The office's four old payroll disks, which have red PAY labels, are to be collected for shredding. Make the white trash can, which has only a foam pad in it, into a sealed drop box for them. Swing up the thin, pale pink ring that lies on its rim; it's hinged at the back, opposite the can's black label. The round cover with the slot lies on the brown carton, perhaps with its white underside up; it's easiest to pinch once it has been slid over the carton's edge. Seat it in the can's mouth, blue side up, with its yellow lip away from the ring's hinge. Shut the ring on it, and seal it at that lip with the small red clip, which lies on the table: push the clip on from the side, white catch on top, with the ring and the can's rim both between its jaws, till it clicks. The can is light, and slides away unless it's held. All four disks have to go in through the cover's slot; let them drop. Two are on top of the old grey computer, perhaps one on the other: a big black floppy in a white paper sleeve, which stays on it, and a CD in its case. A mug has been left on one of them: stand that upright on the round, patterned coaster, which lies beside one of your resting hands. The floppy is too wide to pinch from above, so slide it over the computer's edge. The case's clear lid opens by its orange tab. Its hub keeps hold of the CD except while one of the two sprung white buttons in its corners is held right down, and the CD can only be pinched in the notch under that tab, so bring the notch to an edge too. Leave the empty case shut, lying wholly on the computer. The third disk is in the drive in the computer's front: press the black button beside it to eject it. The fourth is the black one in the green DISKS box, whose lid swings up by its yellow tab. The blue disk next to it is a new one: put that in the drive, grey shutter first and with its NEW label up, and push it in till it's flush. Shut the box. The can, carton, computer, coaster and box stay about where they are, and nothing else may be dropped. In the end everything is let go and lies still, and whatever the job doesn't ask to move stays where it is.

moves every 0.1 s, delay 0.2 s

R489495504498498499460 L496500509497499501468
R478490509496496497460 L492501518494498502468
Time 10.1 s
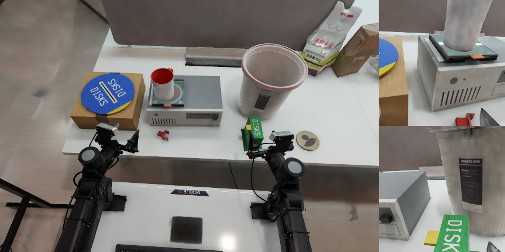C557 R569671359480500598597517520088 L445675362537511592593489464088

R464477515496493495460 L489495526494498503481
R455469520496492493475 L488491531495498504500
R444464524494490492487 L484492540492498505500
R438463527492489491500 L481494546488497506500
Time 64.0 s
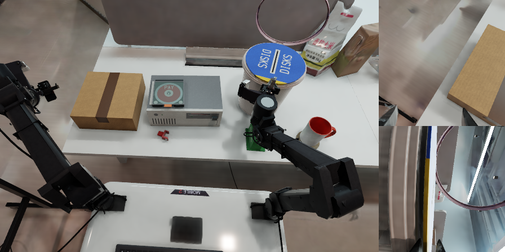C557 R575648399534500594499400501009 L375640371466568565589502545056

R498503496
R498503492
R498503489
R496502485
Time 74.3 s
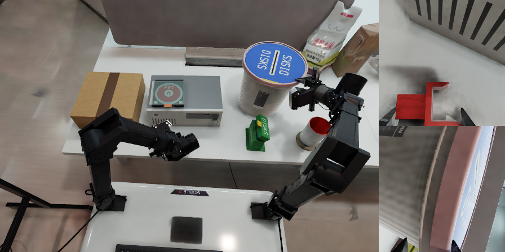C557 R596655398455541579476409534031 L474713369470571564590499544053

R499503499 L497501498
R499503499 L498501499
R500503499
R500503499
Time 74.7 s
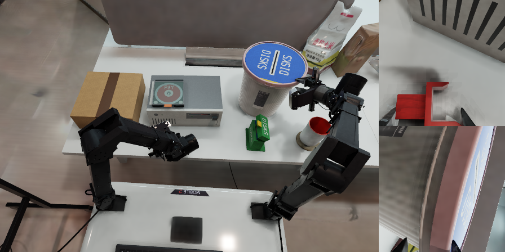C557 R596655398455541579476409534031 L473713369469571564590500544053

R500503499
R500503499 L500501499500500500519
R500503499 L500501499500500500519
R499503499 L500500500500500500516
R499503499 L502497503
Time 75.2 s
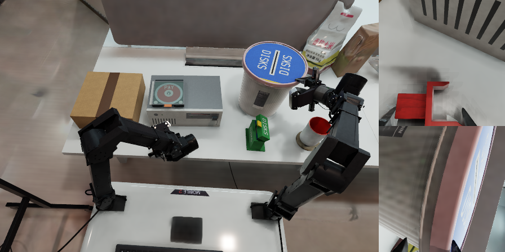C557 R596655398455541579477409534031 L473713368469571562590501544062

R500503499 L502497503
R500503499 L502497503
R500503499 L501497502
R500503499 L501486498
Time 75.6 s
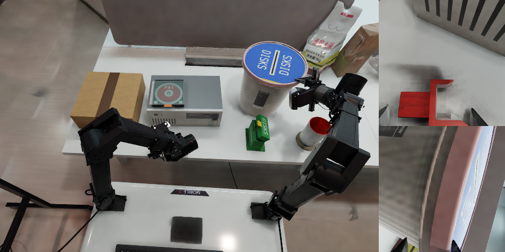C557 R596655398455541579477409534031 L473714368469572562590502544071

R499503499 L502476495
R499503499 L500475495501508500500
R500503499 L496481496501516501500
R500503499 L497487499501527501500
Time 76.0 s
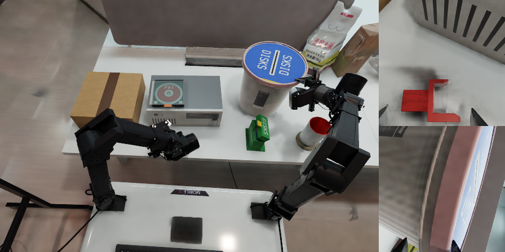C557 R596655398455541579477409534031 L474708367470571563591500542071

R500503499 L501490501502535500500
R500503499 L504491502502539500500
R499503499 L506489503502542500500
R499503499 L506489502502543500473
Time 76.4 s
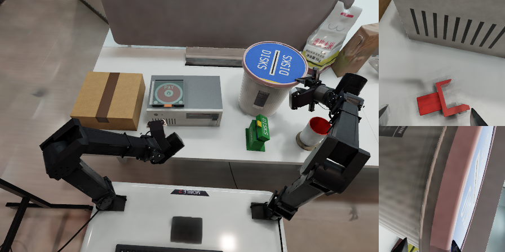C557 R596655398455541579477409534031 L471703366492570571599500511071

R500503499 L507490501503544500473
R500503499 L507492499504544500485
R500503499 L506493498504545500500
R500503499 L502499496504544500500
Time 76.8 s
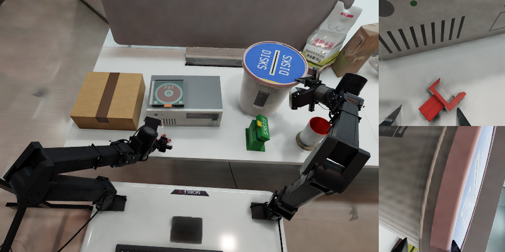C557 R596655398455541579477409534031 L471701367527569567593499463046

R500503499 L497505494504543499500
R499503499 L496510492503536499500
R499503499 L498510493503530498500
R500503499 L503502496504519497500
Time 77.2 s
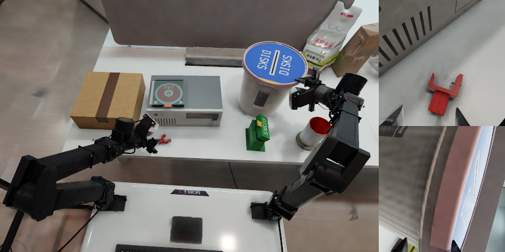C557 R596655398455541579477409534031 L469703367555568548566500425045

R500503499 L505497497503510497500
R500503499 L506494498502505497500
R500503499 L505495499501503497500
R499503499 L505495499501503497500
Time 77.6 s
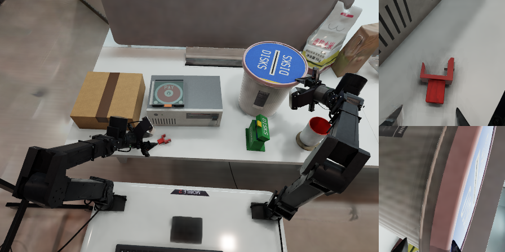C557 R596655398455541579477409534031 L468705366563568538551501414045

R499503499 L505495499501503497500
R500503499 L504496500501502498500
R500503499 L502497500
R500503499 L501498501
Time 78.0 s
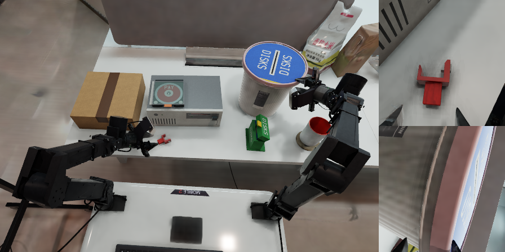C557 R596655398455541579477409534031 L469704365564567537550501413045

R500503499
R500503499
R500503499
R500503499
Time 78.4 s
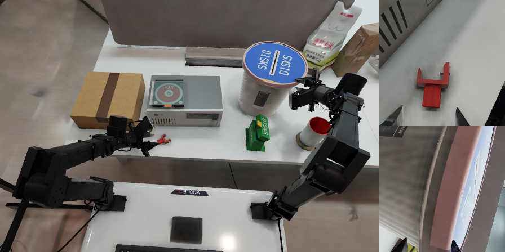C557 R596655398455541579477409534031 L469704365565566537549501413045

R500503499 L505509503500502500500
R499503499 L510517506500503500500
R499503499 L512519507501503500500
R500503499 L510516507502503499500
R500503499 L507514505
R500503499 L506512504
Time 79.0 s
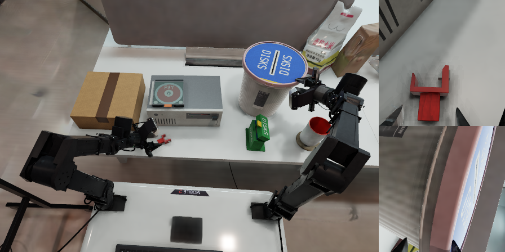C557 R596655398455541579477409534031 L473710367567566535546500411045

R500503499 L504507502500500500460
R500502499 L501503500500499501460
R500503499 L500501500500499501469
R500503499 L498502500500498501481
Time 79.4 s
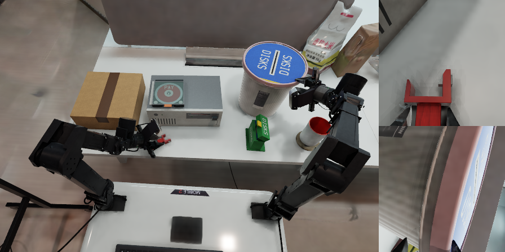C557 R596655398455541579477409534031 L475713368568565534544501410025

R499503499 L498502500500498501481
R499503499 L498502500499499501481
R500503499 L498502500
R500503499 L499502499
